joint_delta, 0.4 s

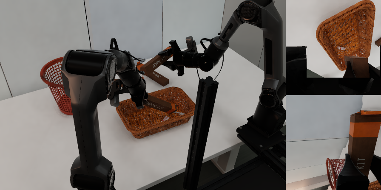R joints 15 111 -36 -3 -50 89, 411 -153 190, 87 36 -34, -31 -15 -94, 35. L joints -48 99 -56 -24 33 -90, 257 26 166, 18 -42 -89, 87 -34 34, 24. Camera -431 415 829, 67 -38 -63, -49 -87 0

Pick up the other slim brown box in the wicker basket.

R503512508519484526496 L488515486510493477497
